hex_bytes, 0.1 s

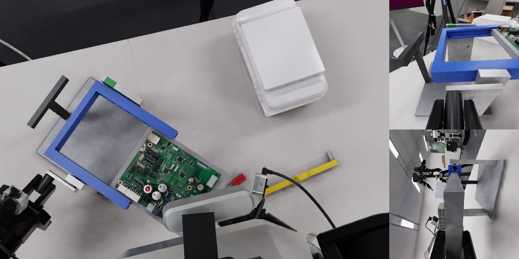R 22 999 33, -84 7 55, 6 100 -3, 15. L -317 1021 61, 51 37 78, 84 0 -54, 22. Camera 1177, 0 98 17, 100 0 0

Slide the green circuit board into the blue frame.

7FE7F9852800800800FFF800800800800800800FFF
